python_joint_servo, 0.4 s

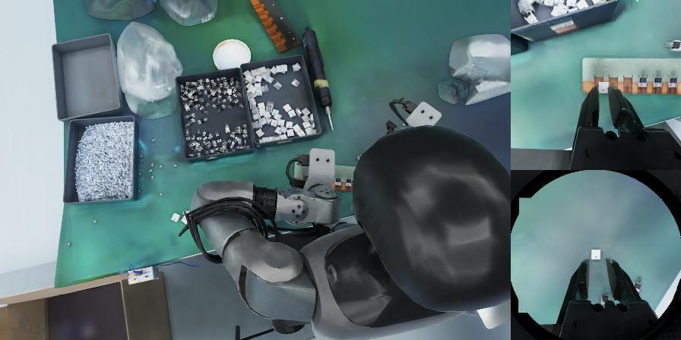R joints -25 -42 30 -16 103 -3 -89, 241 -225 30, 27 -42 -87, -82 -57 2, 24. L joints -63 35 -93 -33 -105 -3 87, 181 5 36, 46 -12 -88, -28 -96 -2, 13. Camera 38 160 756, 26 -5 -96, -19 -98 0
right.servo_j([-0.440, -0.735, 0.531, -0.282, 1.796, -0.056, -1.549])
right.gripper.move(0.024)
left.servo_j([-1.106, 0.605, -1.624, -0.575, -1.834, -0.045, 1.512])
left.gripper.move(0.013)

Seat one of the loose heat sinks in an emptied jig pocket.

right.servo_j([-0.439, -0.714, 0.501, -0.273, 1.768, -0.036, -1.553])
left.servo_j([-1.087, 0.624, -1.632, -0.551, -1.786, -0.060, 1.474])
left.gripper.move(0.000)
